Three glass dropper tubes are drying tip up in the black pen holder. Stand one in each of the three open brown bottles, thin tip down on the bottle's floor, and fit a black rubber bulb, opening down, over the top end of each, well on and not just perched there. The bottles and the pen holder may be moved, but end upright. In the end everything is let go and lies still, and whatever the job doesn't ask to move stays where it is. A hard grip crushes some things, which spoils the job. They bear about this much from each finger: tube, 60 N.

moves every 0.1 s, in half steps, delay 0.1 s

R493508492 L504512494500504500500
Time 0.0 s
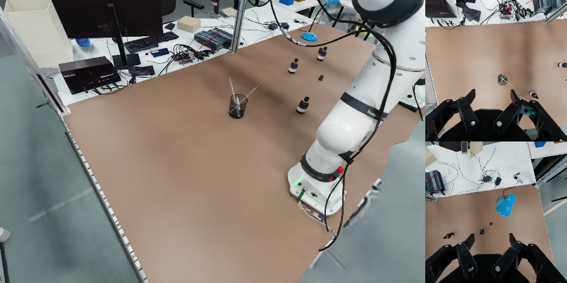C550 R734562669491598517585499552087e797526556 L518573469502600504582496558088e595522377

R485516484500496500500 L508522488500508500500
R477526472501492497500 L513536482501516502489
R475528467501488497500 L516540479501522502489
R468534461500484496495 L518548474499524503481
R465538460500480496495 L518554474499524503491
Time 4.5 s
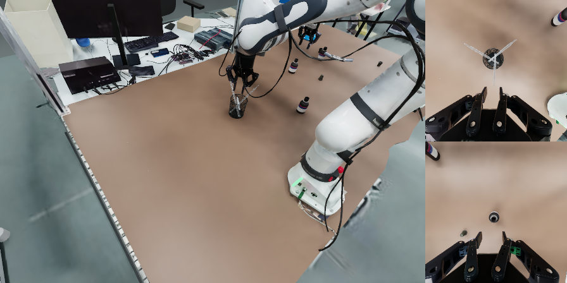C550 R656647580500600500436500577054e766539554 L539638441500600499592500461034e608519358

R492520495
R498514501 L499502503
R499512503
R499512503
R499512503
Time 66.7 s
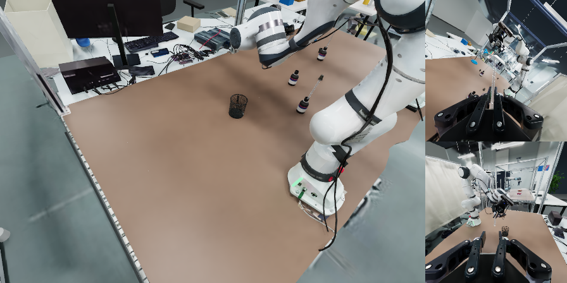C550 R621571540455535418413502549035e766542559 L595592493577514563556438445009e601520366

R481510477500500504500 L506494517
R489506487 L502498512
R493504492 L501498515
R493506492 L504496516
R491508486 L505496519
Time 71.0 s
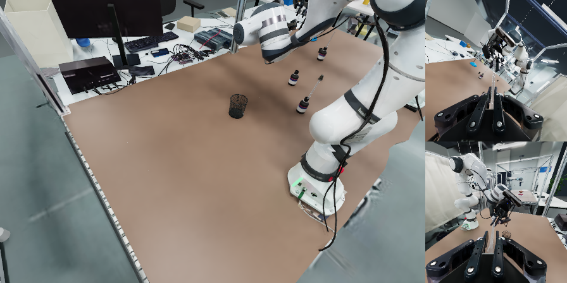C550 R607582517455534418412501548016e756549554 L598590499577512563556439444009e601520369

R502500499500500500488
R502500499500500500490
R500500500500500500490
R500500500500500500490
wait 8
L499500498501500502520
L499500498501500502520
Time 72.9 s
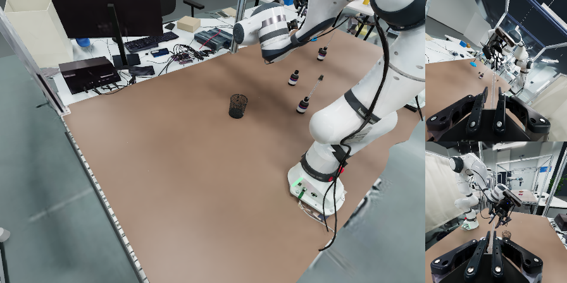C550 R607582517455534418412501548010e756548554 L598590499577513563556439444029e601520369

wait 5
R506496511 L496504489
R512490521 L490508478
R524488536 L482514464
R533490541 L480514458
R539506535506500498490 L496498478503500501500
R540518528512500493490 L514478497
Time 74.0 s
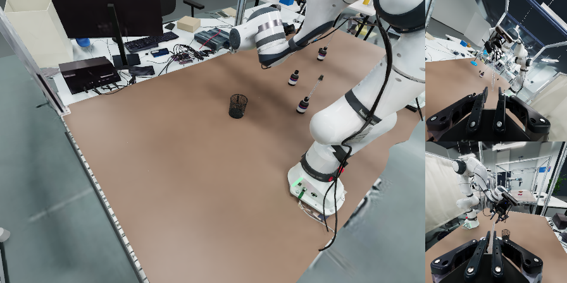C550 R612580524455535418413501549010e760546555 L594592492577513563556440444029e601520366

R541528517525502486490 L527468522509502512512
R539530517532502482490 L527470532514502520512
R539532517535502480490 L527472537515502522515
R536536516533502481490 L526474535514502520506
R537538518533504479490 L521476528516502520505
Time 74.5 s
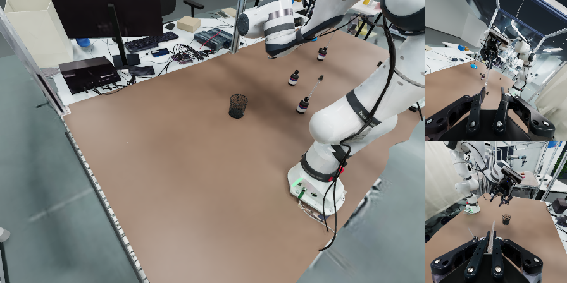C550 R622587530460558429413501550010e766539551 L601585498576517563563455436044e603519363

R538536516535504478490 L519480527516502520500
R538534516535504480490 L517484521513502518500
R538536516533504481490 L515486518513504518500
R538538520533504481490 L511490513511504517500
R537536518535504480490 L507492512510504515500
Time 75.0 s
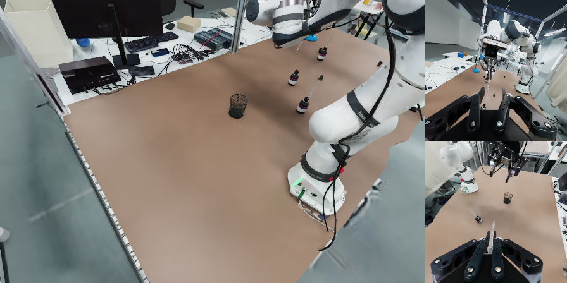C550 R631597534471583452415500553010e769534545 L605580503575522563567476430047e605519362

R536532516536504482490 L508494510510504515500
R539534517536504482490 L507494508509502514500
R538536520535504480490 L505496507509502514500
R535536519535504480490 L507496506509504512500
R530536517534504483490 L505498507506504511500
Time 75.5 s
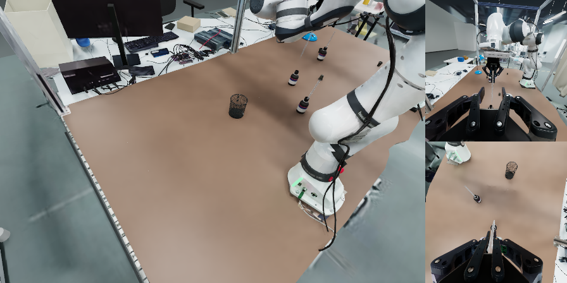C550 R641606539486597482417498555010e771532539 L607578505573526563567492426047e606519362

R527538515532504484490 L503500507505502509500
R516526509520502490490 L502500506502500506500
R507520506511500494490 L503502503501500504500
R508520510507502497490 L503500501
R507526508509502496490 L503498501503502501500
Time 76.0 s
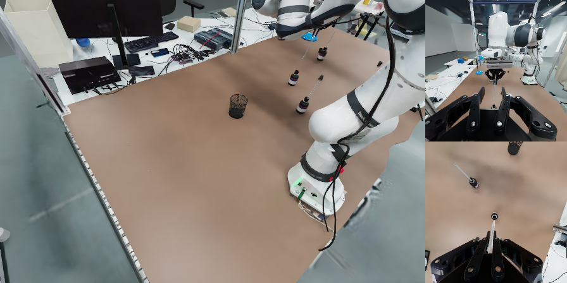C550 R646613541496600501417496556010e769533536 L608577506572529563566498425047e606519362

R502524499506500498490
R501516502
R500514504 L501502502
R499512503 L501500504
R500512500 L501498504501500502500
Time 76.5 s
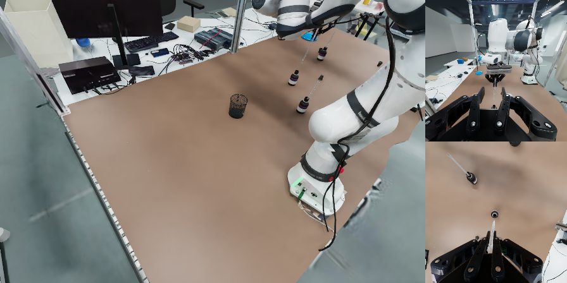C550 R647618542497600503418496556010e768533536 L608577506573528562565499424047e606519362

R498514501
R498512501
R499506503
hold
hold
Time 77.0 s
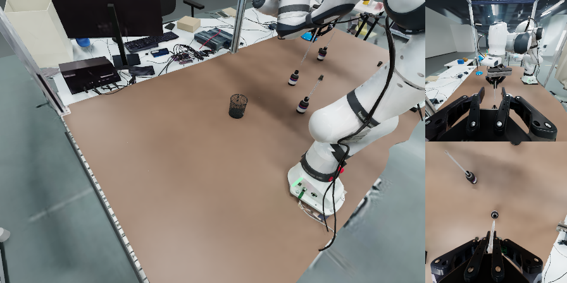C550 R647620542497600503417496556010e767534536 L608577507573529563565500424047e606519362

hold
R497504499
R495508493
R495510491
R493510492
R493510494
R493510494
R493510494
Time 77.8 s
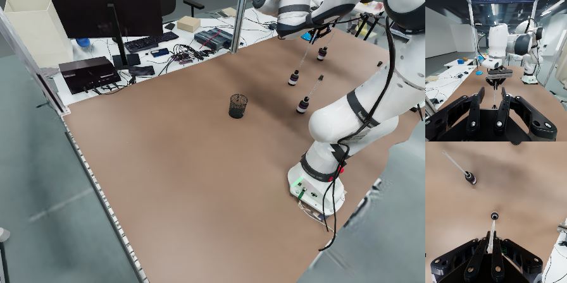C550 R646623540497600504417496556010e766534536 L608577507573529563565500424047e606519362

R492510495
R492510495
R494512496499500503490
R497512497
R499512498
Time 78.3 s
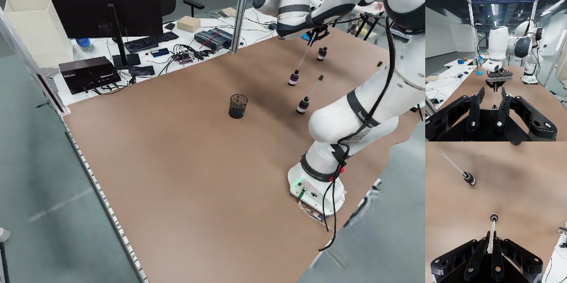C550 R644625539496600504417495556010e765536536 L608577507573529563565500424047e606519362

R499512496
R497512499
R497514499
R498514501
R500514500
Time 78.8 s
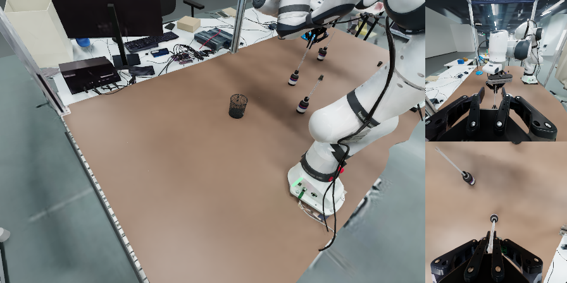C550 R644628538496600503417495556010e765536536 L608577507573529563565500424047e606519362

R500512500
R498512501
R498514501
R498514501
R498514501
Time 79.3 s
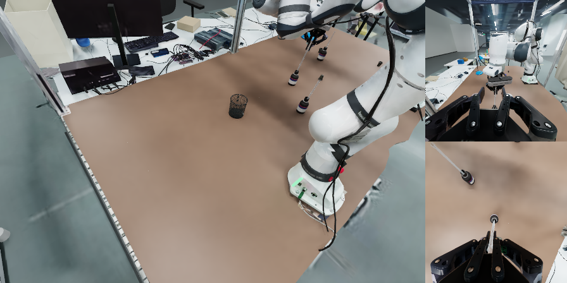C550 R644632538496600503417495556010e764536537 L608577507573529563565500424047e606519362

R499512503
R499514503
R498514501
R498514501
R498512501
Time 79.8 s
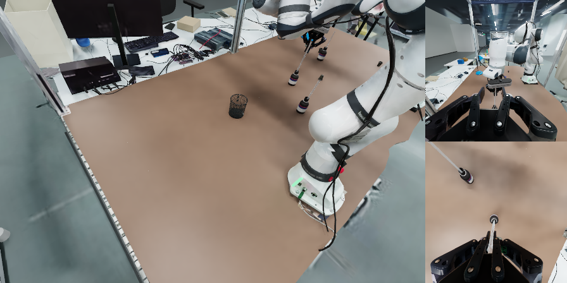C550 R644635539496600503417495556010e763537537 L608577507573529563565500424047e606519362

R498514501
R498514501
R500514500
R500514500
R498514501
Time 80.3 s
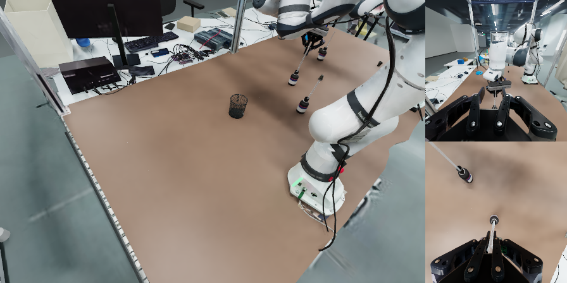C550 R644638539496600503417495556010e762538537 L608577507573529563565500424047e606519362

R498512501
R499514503
R499514503
R498514501
R498514501
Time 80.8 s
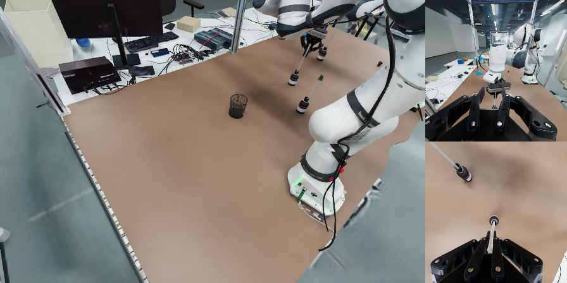C550 R644641539496600503417495556010e762538538 L608577507573529563565500424047e606519362

R500514500
R500512500
R498514501
R498514501
R498514501
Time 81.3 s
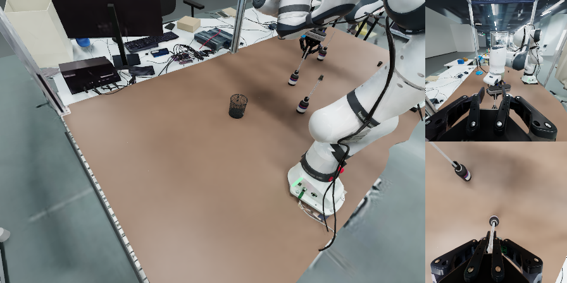C550 R644644539496600503417495556010e761539538 L608577507573529563565500424047e606519362

R498514501
R498512501
R500512500
R500514500
R500514500
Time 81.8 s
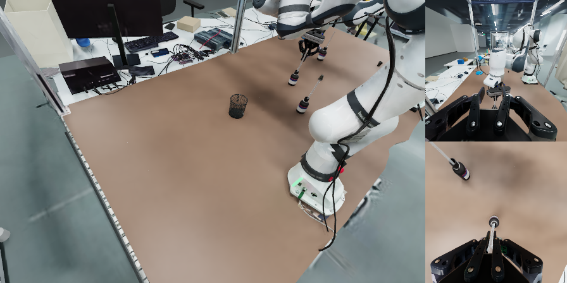C550 R644647539496600503417495556010e760540538 L608577507573529563565500424047e606519362

R498512501
R498512501
R498512501
R498510501
R498510501
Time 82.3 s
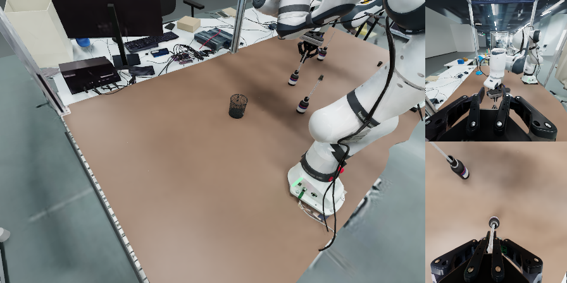C550 R644650539496600503417495556010e759541538 L608577507573529563565500424047e606519362

R500514500
R500514500
R500500500
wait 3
R500500500500500500526
R500500500500500500526
R500500500500500500525
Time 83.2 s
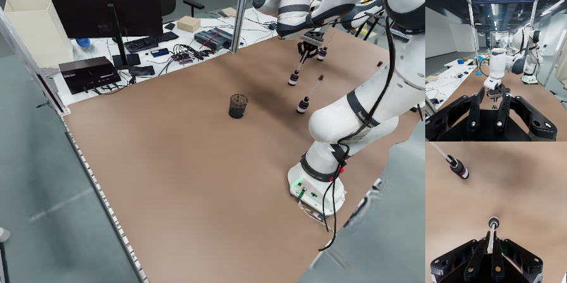C550 R644650539496600503417495556015e759541538 L608577507573529563565500424047e606519362

R500500500500500500515
R500500500500500500506
hold
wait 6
R502476499
R501452497
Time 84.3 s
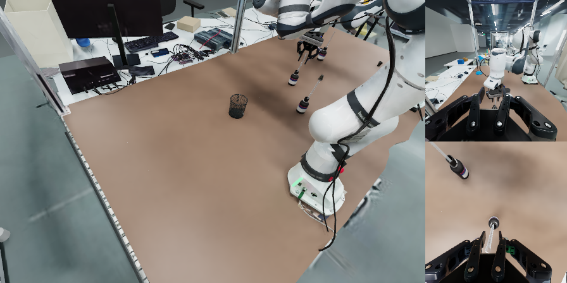C550 R644650539496600503417495556035e759541538 L608577507573529563565500424047e606519362

R525432514
R546432532
R559466548498506501500
R558492546498510501500
R553512540498510501500
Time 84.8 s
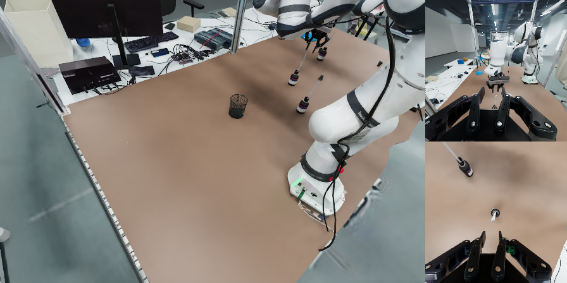C550 R653637546496600503419495559035e770533538 L608577507573529563565500424047e606519362

R552508542498516501505
R554504546498520501505
R553508544498522501500
R550512543499524503500
R550512543499526503500
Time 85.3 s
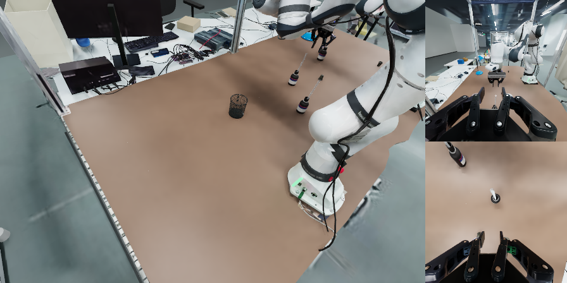C550 R666639558497600503431496572041e779528538 L608577507573529563565500424047e606519362

R553510544498526501500
R553510544498526501500
R551510545500528500500
R552510542500528500500
R552510542498526501505
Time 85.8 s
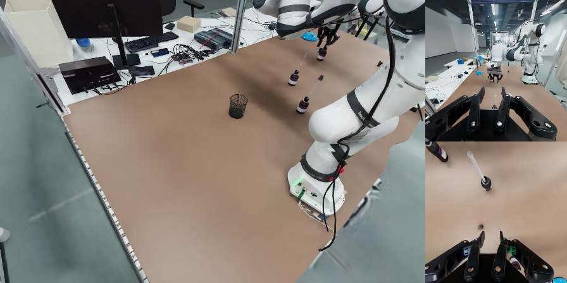C550 R680642570497600503452496588041e786524538 L608577507573529563565500424047e606519362

R551510545499526503505
R553510544499526503505
R554510542500526500500
R555510539498526501500
R555510539498528501500
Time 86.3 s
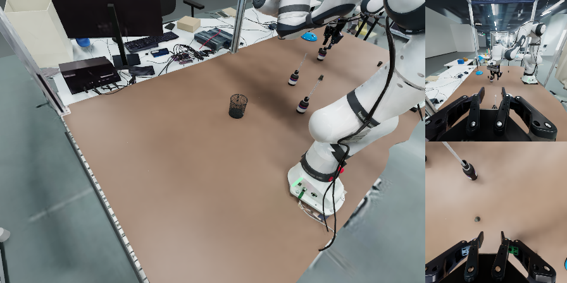C550 R694644582498600502475497597046e793522538 L608577507573529563565500424047e606519362

R558510536499528503500
R558508536500526500500
R561508531500526500500
R561510531500526500500
R562510528501526502505
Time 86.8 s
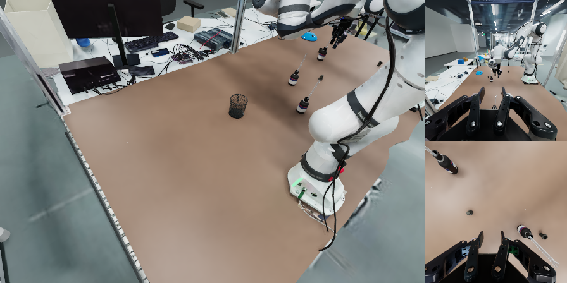C550 R709647592498600502501498600046e799521537 L608577507573529563565500424047e606519362

R563508525501526502505
R566508522500526500505
R565508520498528501500
R567508519498528501500
R567508518500526500500
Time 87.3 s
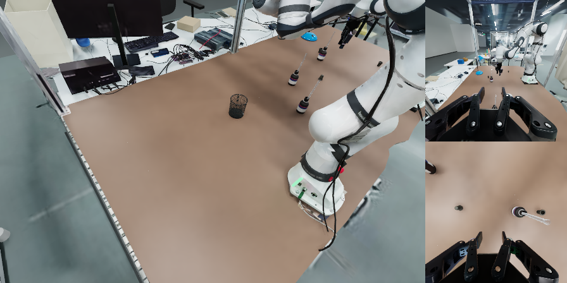C550 R726649598498600501527499596053e806520534 L608577507573529563565500424047e606519362

R567506513500526500500
R569508512500526500500
R571506512500526500500
R569508512502526499500
R568506511502526499500
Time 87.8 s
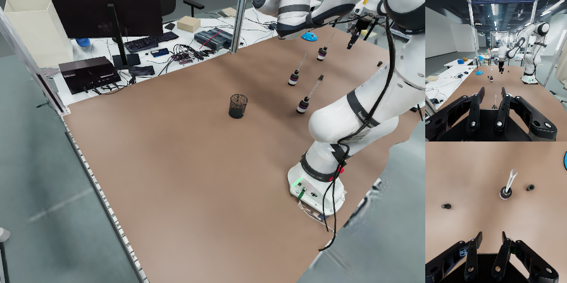C550 R744651602498600500550500586053e813519529 L608577507573529563565500424047e606519362

R571508512500526500500
R571506512500526500500
R569506512502528499500
R568506511502528499500
R571508512500526500500
